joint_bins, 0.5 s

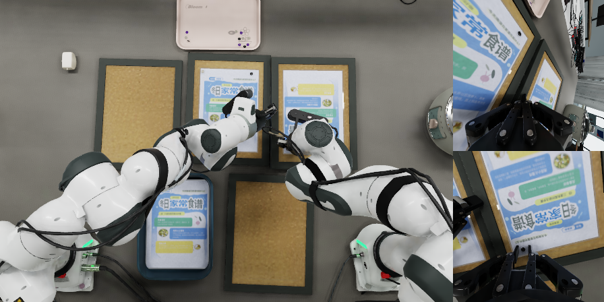R joints 61 13 -19 -148 11 160 49, 331 -233 40, 0 0 -100, -27 -96 0, 26. L joints -53 57 -6 -93 -13 195 -74, 461 -170 43, 39 -59 -70, 38 -59 71, 0. Camera 209 -1 1267, 9 0 -100, 0 -100 0

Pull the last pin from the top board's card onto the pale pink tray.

129 128 127 129 126 127 130 0 128 128 128 128 128 128 128 0
